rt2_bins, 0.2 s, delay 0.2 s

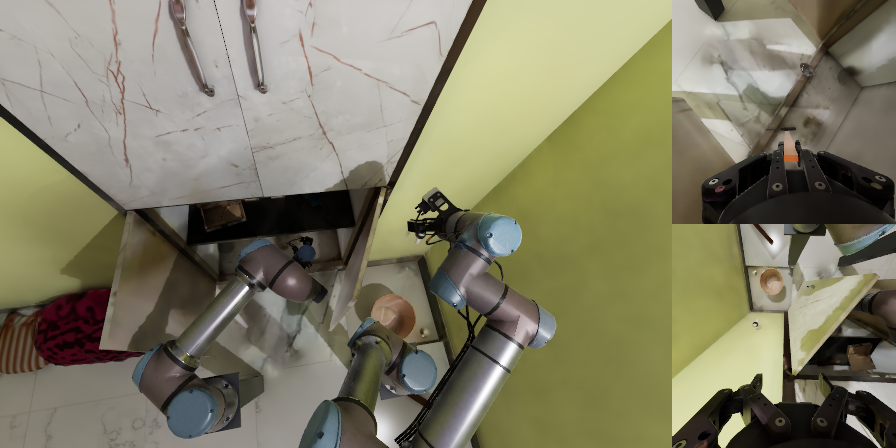R 380 -366 613, 49 1 -87, -2 100 0, 87. L 579 -28 -238, 24 8 -97, 79 56 24, 20. Camera 75 6 1399, 38 -14 -92, -16 -98 9

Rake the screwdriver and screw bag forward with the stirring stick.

0 128 128 128 128 128 128 0 127 130 128 128 128 125 255
